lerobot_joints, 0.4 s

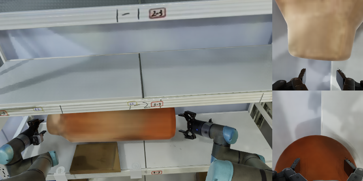R joints 70 -83 124 -180 -36 -104, 617 -200 113, 69 61 -39, -51 3 -86, 88. L joints 109 -75 113 -195 -117 -85, 637 579 128, 91 -17 -38, -39 -6 -92, 63. Camera -250 29 1032, 79 0 -61, -3 -100 -5
{"right_j1.pos": 70.3, "right_j2.pos": -83.3, "right_j3.pos": 123.7, "right_j4.pos": -179.8, "right_j5.pos": -36.0, "right_j6.pos": -103.7, "right_grip.pos": 100, "left_j1.pos": 108.6, "left_j2.pos": -74.5, "left_j3.pos": 113.2, "left_j4.pos": -194.8, "left_j5.pos": -116.9, "left_j6.pos": -85.1, "left_grip.pos": 72}

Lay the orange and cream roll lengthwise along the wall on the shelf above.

{"right_j1.pos": 74.1, "right_j2.pos": -78.6, "right_j3.pos": 119.5, "right_j4.pos": -183.5, "right_j5.pos": -39.0, "right_j6.pos": -99.7, "right_grip.pos": 100, "left_j1.pos": 107.5, "left_j2.pos": -71.0, "left_j3.pos": 109.5, "left_j4.pos": -193.8, "left_j5.pos": -120.7, "left_j6.pos": -83.2, "left_grip.pos": 72}
